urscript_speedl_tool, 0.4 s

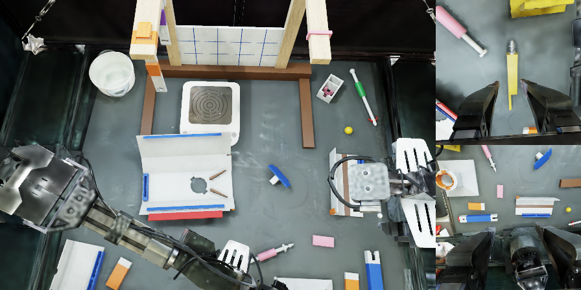R 269 559 108, -16 99 1, 3 -1 100, 60. L 6 784 -6, -2 100 2, -34 1 -94, 34. Camera 836, 0 93 36, 100 0 0

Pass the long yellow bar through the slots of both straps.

speedl(in_tool([0.000, 0.000, 0.000, 0.00, 0.00, 0.00]), a=5) # right
rq_move(0) # right
speedl(in_tool([0.002, 0.000, -0.001, 0.00, 0.00, 0.00]), a=5) # left
rq_move(105) # left
